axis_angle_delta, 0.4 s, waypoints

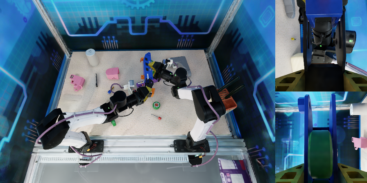R 398 -66 249, 47 87 14, 3 14 -99, 33. L 234 -58 244, 52 -85 -8, -5 -13 99, 40. Camera -164 -8 951, 49 1 -87, 0 -100 -2

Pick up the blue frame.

right position: -0.6 0.3 -0.1; rotation: -0.24 -0.05 0.97 1.5; gripper: 1.9
left position: 0.9 0.0 0.1; rotation: 0.07 -0.04 1.00 3.8; gripper: 2.7
